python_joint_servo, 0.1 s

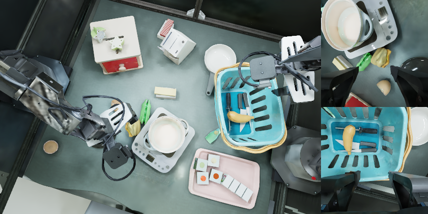R joints -33 -21 28 -3 78 -52, 156 -256 193, 8 4 -100, 93 35 9, 46. L joints -20 -2 33 23 46 9, -58 110 102, 18 -34 -92, -68 63 -37, 62. Camera -119 -10 719, 22 6 -97, 27 -96 1
right.servo_j([-0.571, -0.361, 0.483, -0.053, 1.361, -0.910])
right.gripper.move(0.046)
left.servo_j([-0.343, -0.040, 0.570, 0.409, 0.796, 0.164])
left.gripper.move(0.062)

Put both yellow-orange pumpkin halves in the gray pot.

left.servo_j([-0.348, -0.018, 0.580, 0.408, 0.790, 0.165])
left.gripper.move(0.063)
